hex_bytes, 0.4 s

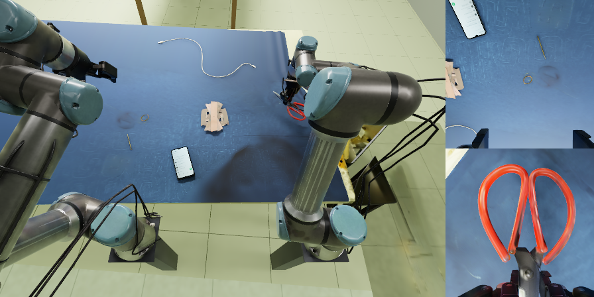R 329 840 803, 0 100 0, -77 0 -64, 25. L -366 495 554, 2 87 50, -100 2 0, 88. Camera 921, 1 85 53, 100 -1 0

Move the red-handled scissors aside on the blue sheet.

6B17D182C8008016C4FFE800800800800800800000
